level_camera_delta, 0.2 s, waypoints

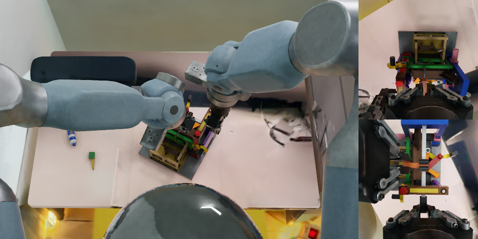R 95 1070 487, -1 100 -1, 47 1 88, 14. L 9 1067 501, 16 94 30, -88 1 47, 10. Camera 1215, 0 90 43, 100 0 0

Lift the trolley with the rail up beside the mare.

R493500505500500500486 L500500500500500500490
